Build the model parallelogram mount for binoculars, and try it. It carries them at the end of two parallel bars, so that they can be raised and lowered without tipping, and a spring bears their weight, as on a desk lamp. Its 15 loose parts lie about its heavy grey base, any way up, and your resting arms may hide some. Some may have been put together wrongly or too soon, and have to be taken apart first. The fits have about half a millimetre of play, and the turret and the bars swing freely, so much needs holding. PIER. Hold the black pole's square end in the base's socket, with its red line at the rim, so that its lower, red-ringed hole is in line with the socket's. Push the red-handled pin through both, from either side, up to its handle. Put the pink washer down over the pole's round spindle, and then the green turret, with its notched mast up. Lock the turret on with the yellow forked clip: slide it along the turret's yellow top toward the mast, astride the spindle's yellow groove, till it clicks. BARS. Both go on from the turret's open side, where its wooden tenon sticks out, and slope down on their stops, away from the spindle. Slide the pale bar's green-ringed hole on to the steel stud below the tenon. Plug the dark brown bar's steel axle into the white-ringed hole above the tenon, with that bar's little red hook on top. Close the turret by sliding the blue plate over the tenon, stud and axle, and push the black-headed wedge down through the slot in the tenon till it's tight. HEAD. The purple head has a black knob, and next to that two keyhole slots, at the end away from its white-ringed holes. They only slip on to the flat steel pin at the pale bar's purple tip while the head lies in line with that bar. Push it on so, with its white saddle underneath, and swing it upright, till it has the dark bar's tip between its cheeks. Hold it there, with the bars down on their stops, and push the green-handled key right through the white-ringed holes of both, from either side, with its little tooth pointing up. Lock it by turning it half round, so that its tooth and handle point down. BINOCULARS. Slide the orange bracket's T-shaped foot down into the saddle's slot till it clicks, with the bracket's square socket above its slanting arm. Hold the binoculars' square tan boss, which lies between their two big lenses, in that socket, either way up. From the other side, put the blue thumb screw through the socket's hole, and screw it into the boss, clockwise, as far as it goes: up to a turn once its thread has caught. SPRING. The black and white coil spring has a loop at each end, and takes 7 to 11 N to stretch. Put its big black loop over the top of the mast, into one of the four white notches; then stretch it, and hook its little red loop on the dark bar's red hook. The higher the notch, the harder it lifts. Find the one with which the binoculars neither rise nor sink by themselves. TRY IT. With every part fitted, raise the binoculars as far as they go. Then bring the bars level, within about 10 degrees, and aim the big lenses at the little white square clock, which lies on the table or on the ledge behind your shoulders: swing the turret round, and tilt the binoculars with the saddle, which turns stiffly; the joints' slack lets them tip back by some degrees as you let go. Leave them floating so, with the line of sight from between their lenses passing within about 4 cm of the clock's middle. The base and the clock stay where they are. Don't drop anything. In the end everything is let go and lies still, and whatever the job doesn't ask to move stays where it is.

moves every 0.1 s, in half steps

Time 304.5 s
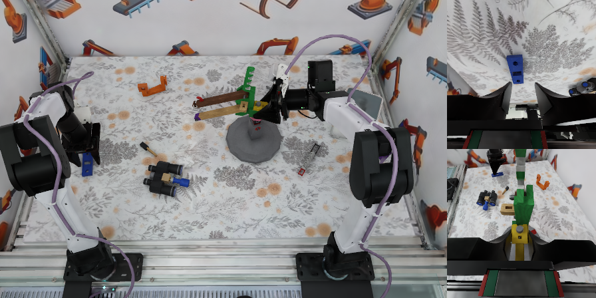C561 R525698395406530519520500598035 L400731369504600500599496513054

L485496519501500508500
L489500512
L494502505
hold
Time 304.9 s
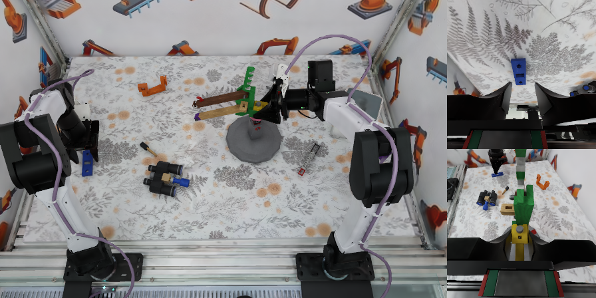C561 R525698395406530519520500598035 L398731371501600500599499513054

hold
hold
hold
L494508505500498500500
L488514511500498503500
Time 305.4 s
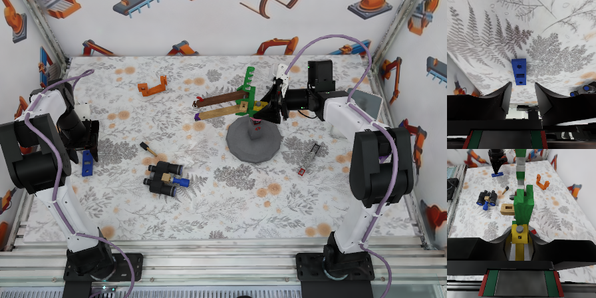C561 R525698395406530519519500598035 L398732371500600500599500513054

L485518511
L486518510
L489518512
L491516513505498503500
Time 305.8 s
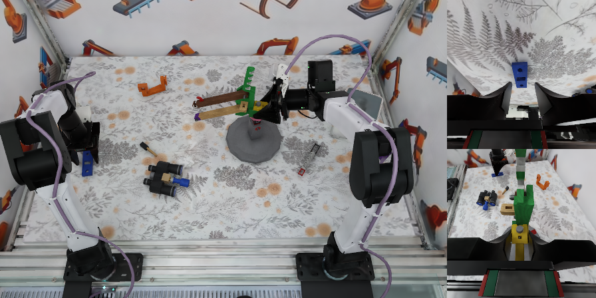C561 R525698395406530519519500598035 L398734371500600498599500513054

L492520511505498503500
L491522509
L493522507
L494520505
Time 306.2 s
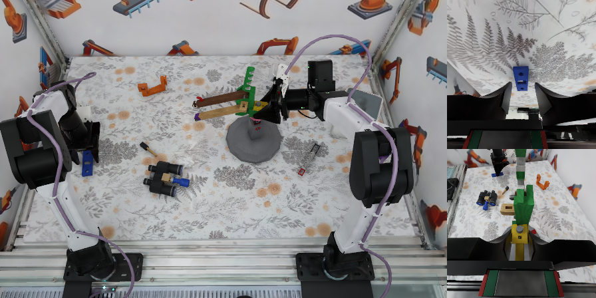C561 R525698395406530519519500598035 L397736373499600499599501514054

L496516502
L496514499
L497514498
L497512498
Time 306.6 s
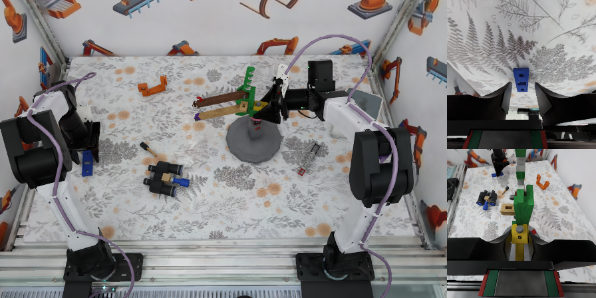C561 R525698395406530519519500598035 L397736373499600499599501514054

L497512498
L498512496
L498508496
L497504498
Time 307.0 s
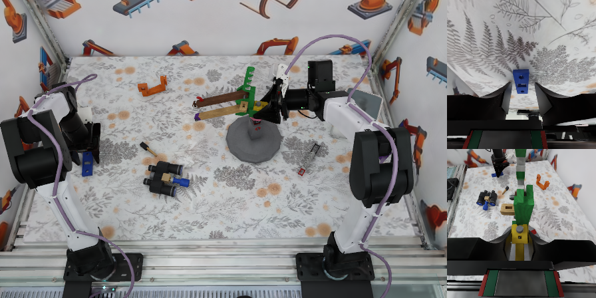C561 R525698395406530519519500598035 L397737373499600500599501514054

hold
hold
hold
hold
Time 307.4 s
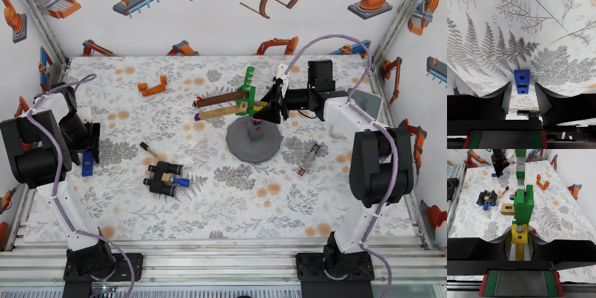C561 R525698395406530519519500598035 L396737373499600500599501514054

hold
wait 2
L501500498500500500460
L501500498500500500460
L501500498500500500461
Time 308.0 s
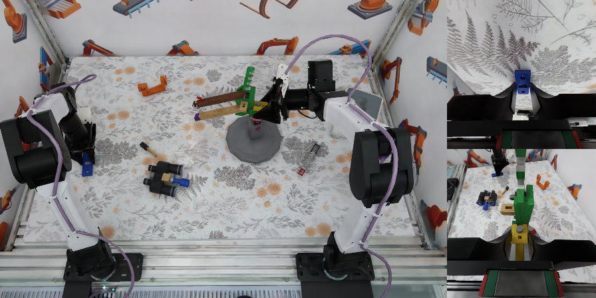C561 R525698395406530519519500598035 L396737373499600500599501514030

L500500500500500500471
L500500500500500500471
L502500501500500500471
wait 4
L500490500
L501478498
L501468498
L501456498
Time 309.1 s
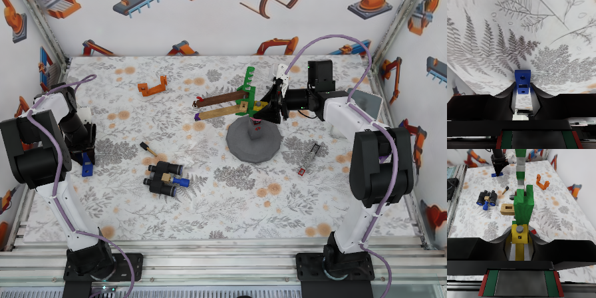C561 R525698395406530519519500598035 L396737373499600499599501514030

L509440511511508508490
L516426526523518519490
L527414538535524527490
L538412546543528530490
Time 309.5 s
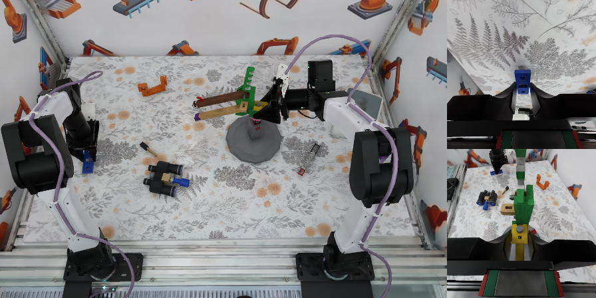C561 R525698395406530519519500598035 L400731374492600505599507508030

L543418550547528530490
L545426551548528529490
L551428553552526527490
L559424558556524525490
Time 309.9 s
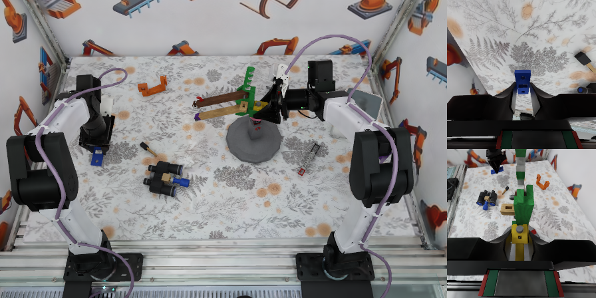C561 R525698395406530519519500598035 L410724377483596524598519495030

L539434552546516518490
L544434553547514516490
L552434551549514514490
L548438543545512512490
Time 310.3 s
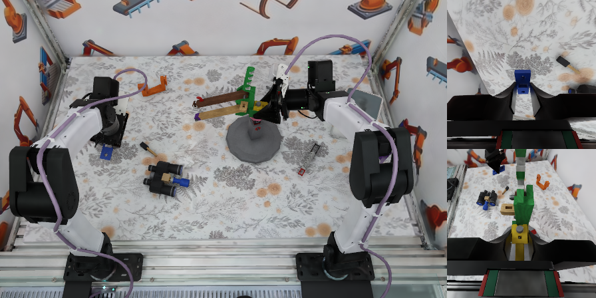C561 R525698395406530519519500598035 L418721380479590539595527488030

L563430546550512508490
L564426547554508506490
L565428543553506505490
L575426543553508501490
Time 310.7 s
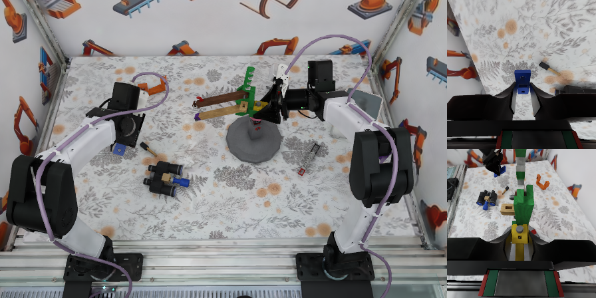C561 R525698395406530519519500598035 L429717382480582553593533484030

L578424542556506497490
L580422539557506496490
L584420537556506493490
L587416536556504490490
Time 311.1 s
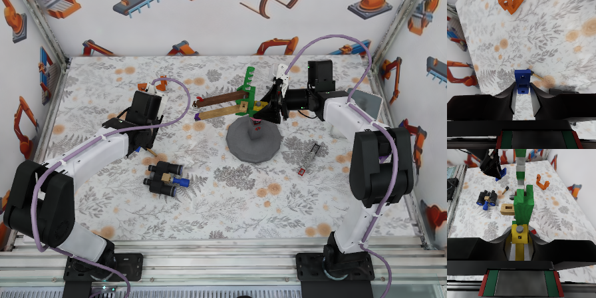C561 R525698395406530519519500598035 L442714384484572567591537482030

L588416535557504488490
L563422532548500487490
L564422527547500484490
L570418525550500481490
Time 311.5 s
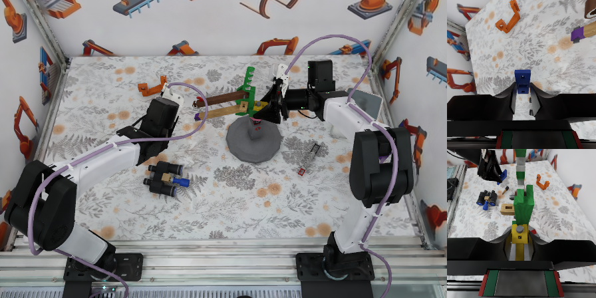C561 R525698395406530519519500598035 L453711385487563577591538483030

L587416519553502481490
L572420519545502480490
L568418521545500478490
L572420519544500475490
